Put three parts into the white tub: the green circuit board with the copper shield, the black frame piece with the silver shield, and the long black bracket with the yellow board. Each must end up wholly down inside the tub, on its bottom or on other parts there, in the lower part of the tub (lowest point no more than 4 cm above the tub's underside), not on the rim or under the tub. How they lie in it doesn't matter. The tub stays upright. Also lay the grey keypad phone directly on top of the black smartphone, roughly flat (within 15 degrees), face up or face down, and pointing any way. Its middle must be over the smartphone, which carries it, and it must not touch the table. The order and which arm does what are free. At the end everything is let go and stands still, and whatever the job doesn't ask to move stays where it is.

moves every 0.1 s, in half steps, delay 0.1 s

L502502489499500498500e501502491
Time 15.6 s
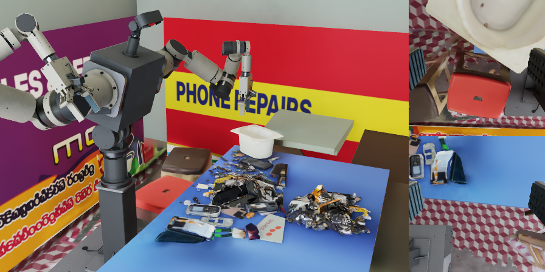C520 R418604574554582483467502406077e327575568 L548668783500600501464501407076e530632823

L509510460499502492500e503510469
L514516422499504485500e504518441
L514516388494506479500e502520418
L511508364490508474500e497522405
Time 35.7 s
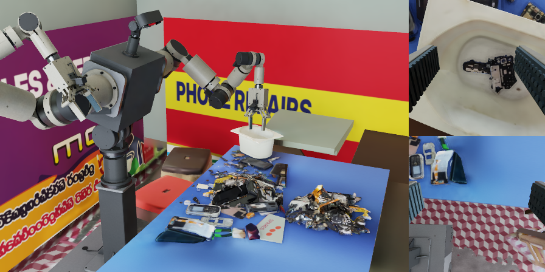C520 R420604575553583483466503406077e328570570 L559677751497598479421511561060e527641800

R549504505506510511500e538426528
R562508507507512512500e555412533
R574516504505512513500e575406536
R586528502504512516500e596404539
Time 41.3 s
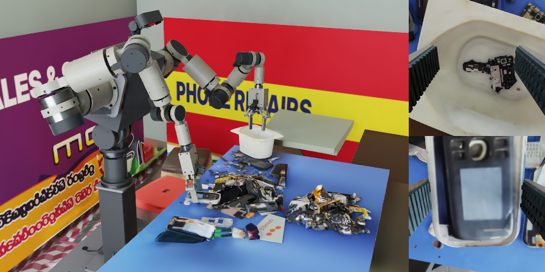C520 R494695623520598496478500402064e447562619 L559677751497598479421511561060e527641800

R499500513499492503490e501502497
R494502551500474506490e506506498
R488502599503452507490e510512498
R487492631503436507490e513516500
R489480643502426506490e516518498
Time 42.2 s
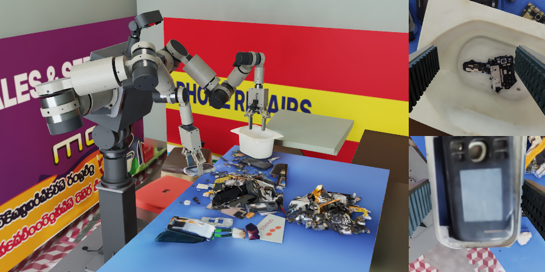C520 R492687667514598511558500418064e452567618 L559677751497598479421511561060e527641800

R504474545505476496490e505508496
R502490516502492499490e501502497
hold
hold
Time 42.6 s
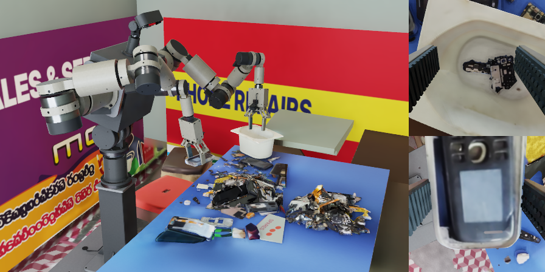C520 R493682675515598514570500428064e453569618 L559677751497598479421511561060e527641800

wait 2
L483504466496502506500e497502486
L434514381485510516500e490506450
L371514296474516527500e477512415
L316502257471518536500e466510391
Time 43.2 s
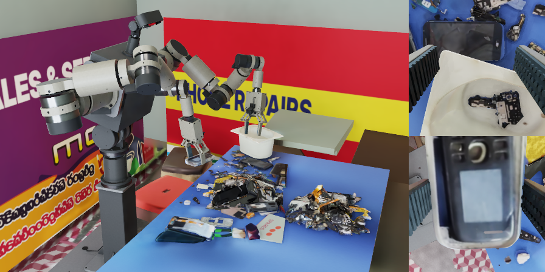C520 R493682675515598514570500428064e453569618 L549679732487595470424510564060e525642793

L288482274475518541500e458502388
L305468327482514537500e459496407
L370472397490508525500e469496441
L452488469497504510500e488498479
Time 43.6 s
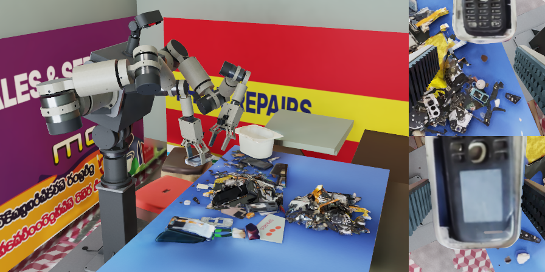C520 R493682675515598514570500428064e453569618 L509674689459581458429501571060e518643773

L492498496
hold
hold
hold
L497506497500500500516
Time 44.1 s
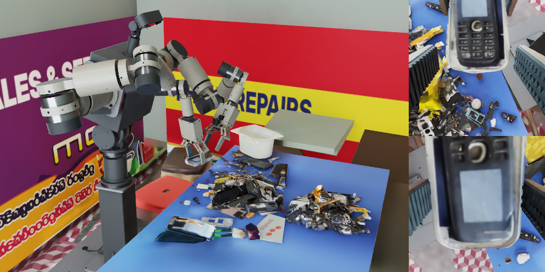C520 R493682675515598514570500428064e453569618 L505674687457580458430500572060e516642770

L493510494500498500516
L492512495500498500511
Re508514482 L489512493
Re509516479 L488516492
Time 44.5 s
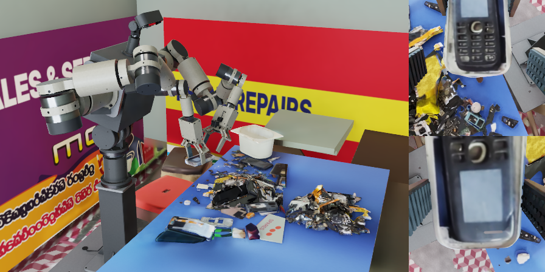C520 R493682675515598514570500428064e454570618 L503676686457580458430500571075e515644770

L489520489
L489520489
L488520492
L491516493e504500505
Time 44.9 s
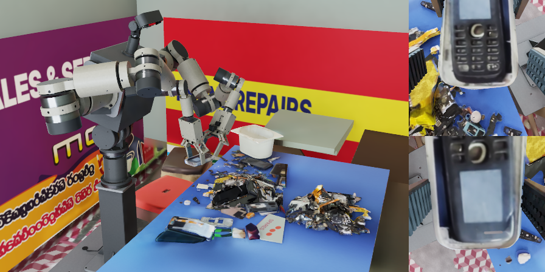C520 R492682676515598515570500428064e455571616 L501680683457580458429500571075e514646769

Re507512485 L493512494e508496505
Re508512486 L499508496
L497504499
L498502501500500500474
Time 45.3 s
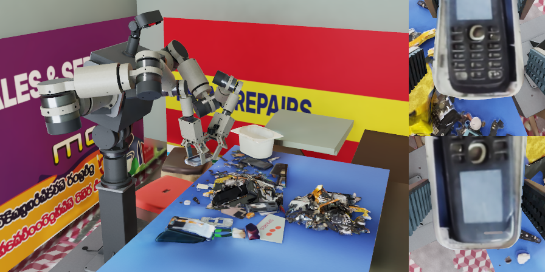C520 R492682676515598515570500428064e455573615 L500682682457580458430500571075e514646770

L500500500500500500474
L500500500500500500480
L500500500500500500486
L500500500500500500486
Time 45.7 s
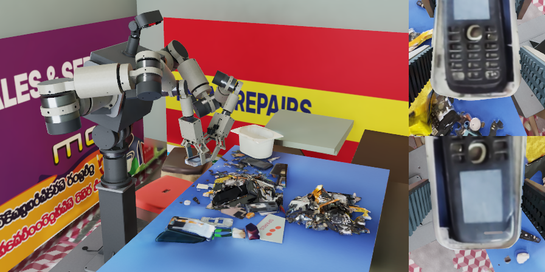C520 R493682675515598514570500428064e455573614 L500682682457580458430500571064e514646770

L500500500500500500486
R500500500500500500514
R500500500500500500513
R500500500500500500510
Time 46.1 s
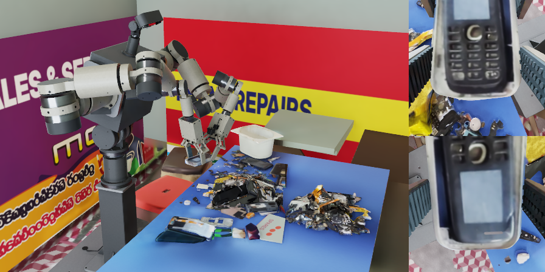C520 R493682675515598514570500428069e455573614 L500682682457580458430500571064e514646770

hold
hold
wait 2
R499492498
R499482498
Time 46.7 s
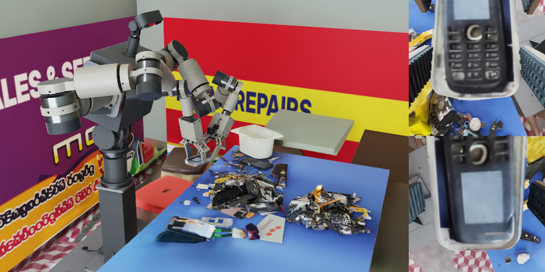C520 R493682676515598514570500428075e455573614 L500682682457580458430500571064e514646770

R500482500
R497484499
R497486497
R496488495 Le508492505
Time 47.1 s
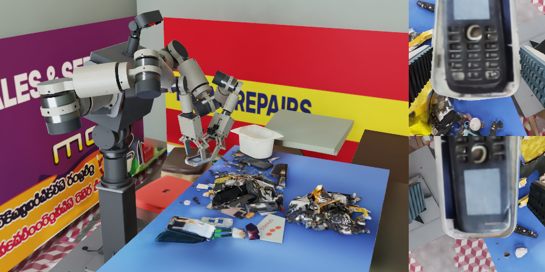C520 R492679675515598514570500428075e454571613 L500682682457580458430500571064e514646770

R496490495 Le508492505
R496490495 L503500501
R496492495 L500496500
R497492497 L499496498
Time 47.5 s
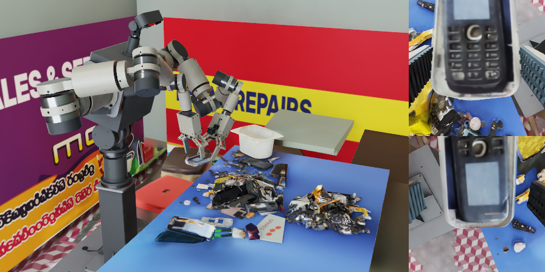C520 R491677674515598514570500428075e454569612 L500682682457580458430500571064e515646771

R497492497 L499496498
R498494494 L500496500
R499496496 L500496500
R497496499
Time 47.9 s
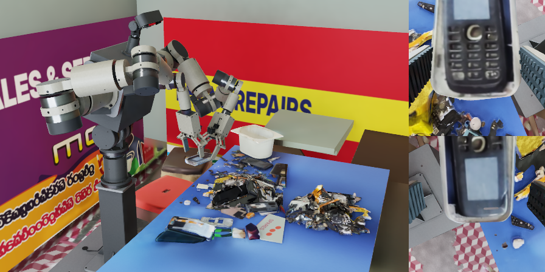C520 R490675673515598514570500428075e453568611 L500681682457580458430500571064e515645770

R493488494 L500490500
R489482487 L500482500
R493488492 L500488500
R499496498
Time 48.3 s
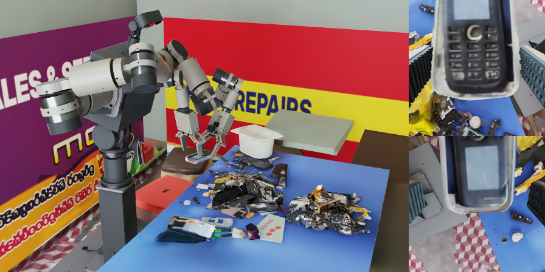C520 R489673672515598514570500428075e452566609 L500679682457580458430500571064e515644770

hold
hold
L502502499502498499490e503498501
L510508503506492498490e498502501
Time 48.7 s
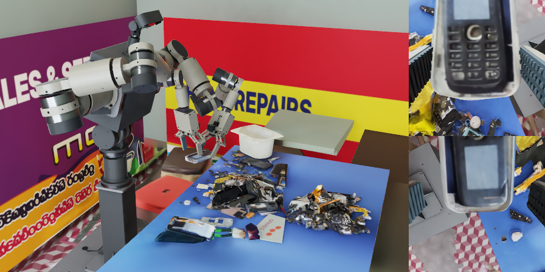C520 R489673672515598514570500428075e451565609 L500679682457580458429500571064e515644770

L518516508509486495490e494510502
L524520512511478494490e493516503
L532522516513470495490e491520503
L539526520514464493490e489520504
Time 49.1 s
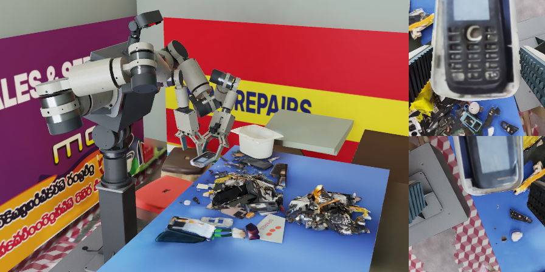C520 R489673672515598514570500428075e451565609 L505682684466585458420498560064e514646770

L544524520516458492490e486522503
L547520523514454493490e484524502
L550514526510450492490e483528506
L553508527506444493490e481528507
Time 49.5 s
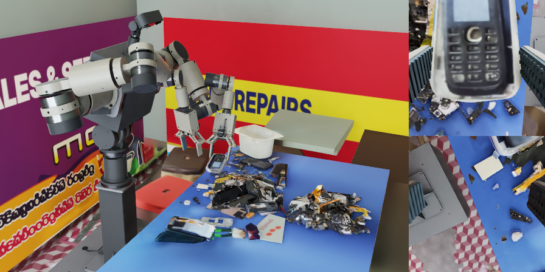C520 R489673672515598514570500428075e451565609 L516687689486591460404498528064e511652771

L550504531504442494490e481526507
L547500534502444495490e481526505
L544496533499446496490e481524505
L540494532495446498490e481522507
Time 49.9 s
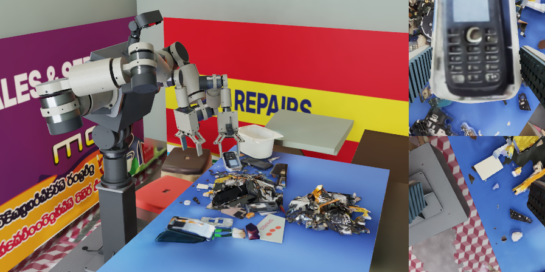C520 R489673672515598514570500428075e451565609 L528687697509592462401502483064e506657772

L533492532493450498490e483520506
L529492532493456498490e485518506
L520494525494466500490e489512504
L513496519496476500490e493508503
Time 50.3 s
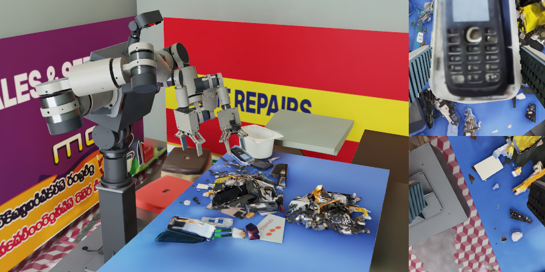C520 R489673672515598514570500428075e451565609 L535686704524590463414502448064e503661774

L508498510497488499490e496504501
Le498500501
hold
hold
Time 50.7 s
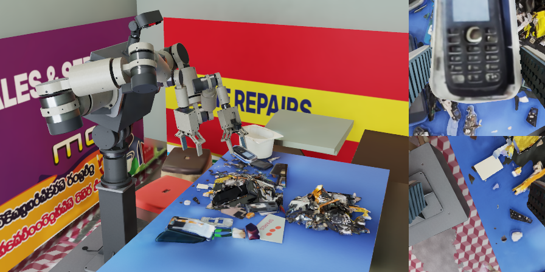C520 R489673672515598514570500428075e451565609 L537685706527589464419501441064e501663774

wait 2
L503502501500494500490e499500498
L512512510501482502490e493504498
L523524521503466501490e485510499
L528532530502454499490e479516501
L531536538499446496490e474520503
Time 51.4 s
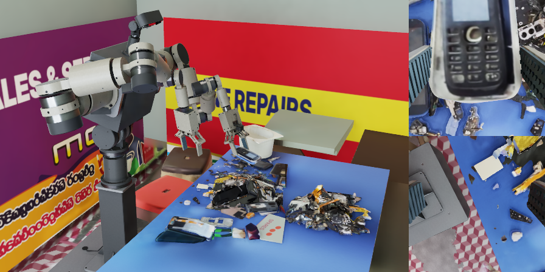C520 R489673672515598514570500428075e451565609 L541689710534590471433501426064e499664774

L531536544498440494490e471522502
L528534547499440492490e470520500
L526526548498444488490e470520500
L520518542495450487490e471518502
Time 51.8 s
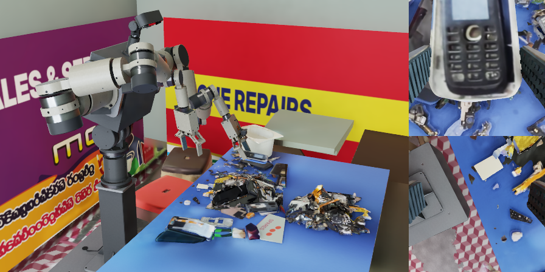C520 R489673672515598514570500428075e451565609 L548696720549587488473502404064e493668774

L514514537495458487490e475516503
L508508527496470489490e482512503
L503504514497484493490e490506502
L501502504e496502501
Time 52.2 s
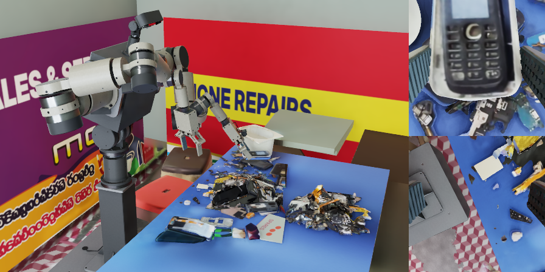C520 R489673672515598514570500428075e451565609 L551698727558581501501500400064e489671774

hold
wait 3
L502510499
L504520500
L505522502500502500490
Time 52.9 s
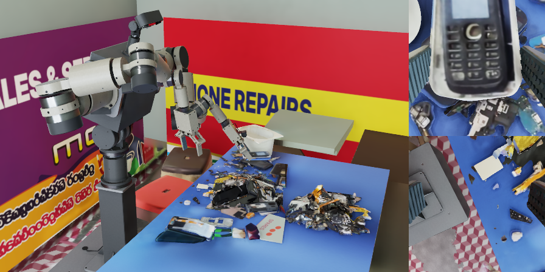C520 R489673672515598514570500428075e451565609 L551700727559581501502500400064e488672775

L504522500
L503518501
L501514502
L500512500
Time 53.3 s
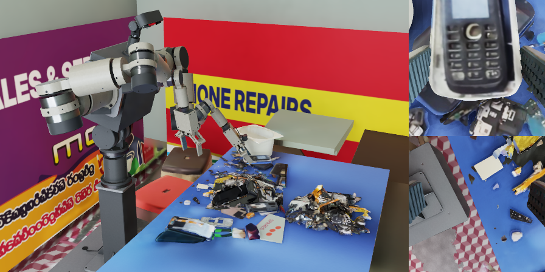C520 R489673672515598514570500428075e451565609 L552704727559581500501500400064e487673777

L500510500
L500506500
L500504500e489504498
L500502500500502500514e489504498
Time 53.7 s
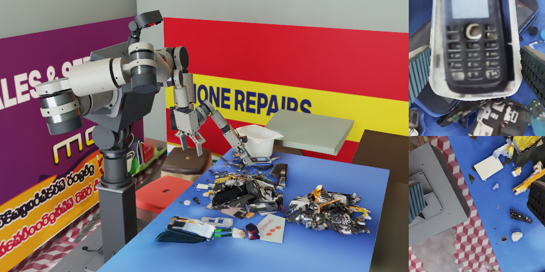C520 R489673672515598514570500428075e451565609 L552705727559581500501500400064e487674778

L498500501500502500512
L500500500500500500510
hold
hold
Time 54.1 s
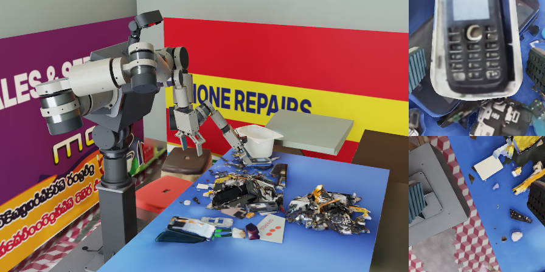C520 R489673672515598514570500428075e451565609 L552706727559581500500500400075e486674778

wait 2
L496496501
L492490501
L489484500
L485480499
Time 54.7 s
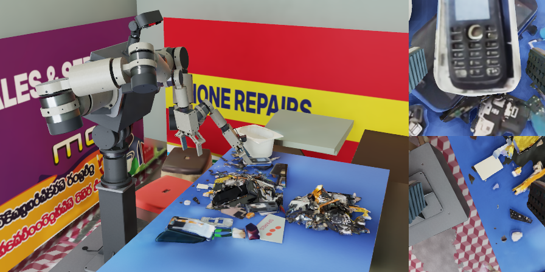C520 R489673672515598514570500428075e451565609 L551704727559581500501500400075e485674777

L484478497
L485478499
L485478499500500500473
L485478499500500500473
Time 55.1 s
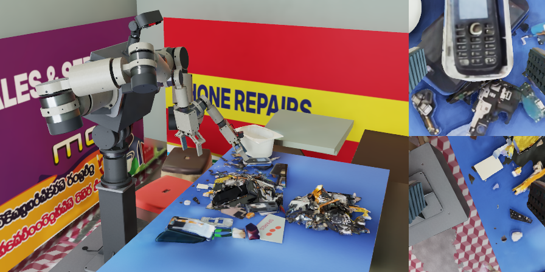C520 R489673672515598514570500428075e451565609 L547699727559581500501500400072e485673775

L485478499500500500480
L484478497
L493488498
hold
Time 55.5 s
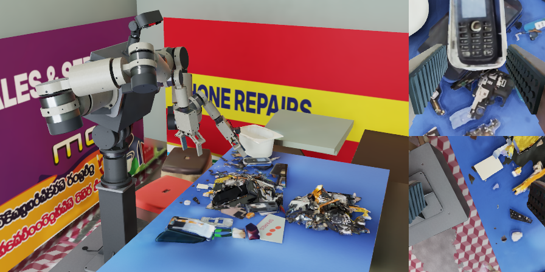C520 R489673672515598514570500428075e451565609 L544695727559581500501500400048e484672773

hold
hold
L497504514500490500500e494502500
L488516554499464503500e480506497
L475528593499438503500e464510494
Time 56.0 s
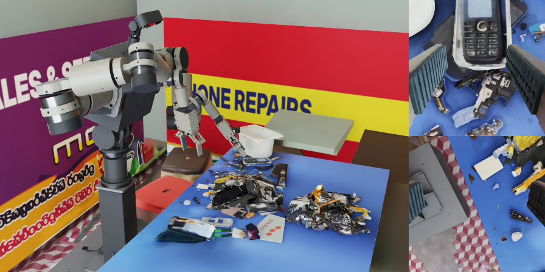C520 R489673672515598514570500428075e451565609 L543696731558581505509500400048e483673772

L461528606502426499500e459510494
L454522594503432497500e461508493
L465512560503458497500e473506497
L485504523501484497500e489502500
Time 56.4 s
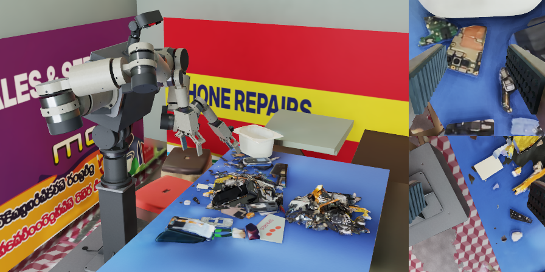C520 R489673672515598514570500428075e451565609 L536700751550580533555500416048e476674771

L497500503
hold
hold
hold
L503506501500500500470
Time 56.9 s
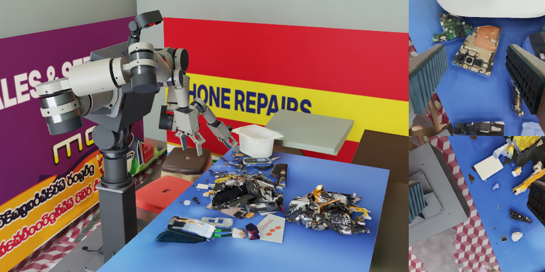C520 R489673672515598514570500428075e451565609 L535701753549580535558500419048e474675771

L506510504500500500470
L506510504500500500479
L506510504500500500495
L507512506
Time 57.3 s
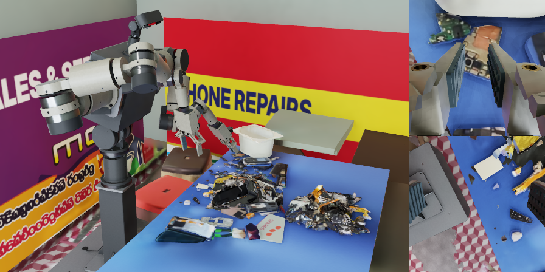C520 R489673672515598514570500428075e451565609 L536702753549580535558500419019e474675772

L509514507
L509512507
L507508506
L501506502
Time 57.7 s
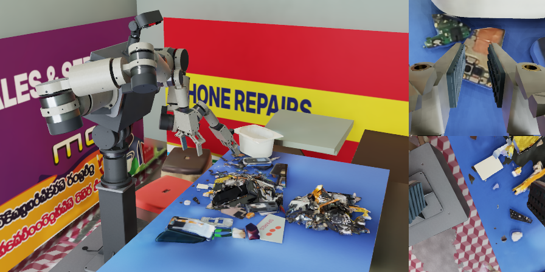C520 R489673672515598514570500428075e451565609 L537705754549580535558500419019e475676774

L500504500
L497502499
L492502496
L487502494
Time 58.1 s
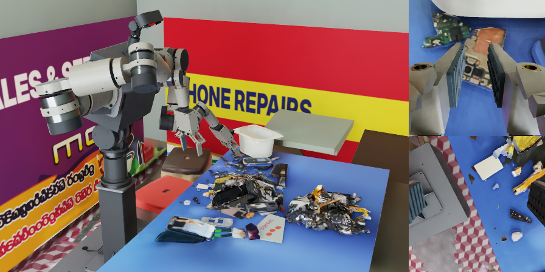C520 R489673672515598514570500428075e451565609 L537706754550580535558499419019e474676774

L484502491
L484502491
L484502491
L490502495
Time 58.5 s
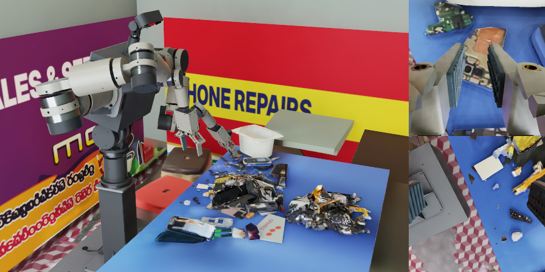C520 R489673672515598514570500428075e451565609 L534706753550579535558499419019e472676773

L492502496
L489500493
L489500493
L490502495
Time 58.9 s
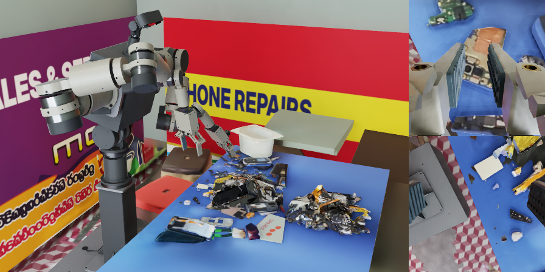C520 R489673672515598514570500428075e451565609 L532706752550580535558499419019e471676772

L490502495e482500492
L492502496e482498492
L495502498
L497498499
